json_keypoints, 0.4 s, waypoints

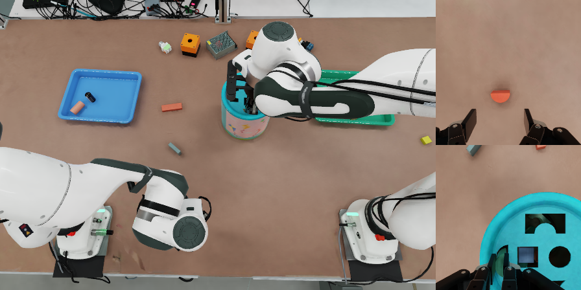R 350 -83 221, 1 10 -99, 100 -4 0, 15. L -51 110 82, 7 8 -99, 75 -67 0, 68. Camera -98 3 1024, 36 2 -93, 1 -100 -2
{"right": {"points": [349.5, -95.7, 340.0, 332.9, -82.7, 220.6, 367.8, -84.0, 220.7]}, "left": {"points": [-59.3, 99.9, 201.6, -17.8, 80.7, 82.2, -83.2, 139.3, 82.4]}}

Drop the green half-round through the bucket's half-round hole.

{"right": {"points": [350.4, -94.4, 340.3, 339.7, -81.6, 220.9, 362.6, -82.4, 221.0]}, "left": {"points": [-59.3, 100.1, 201.5, -18.2, 81.0, 82.1, -83.0, 139.0, 82.2]}}
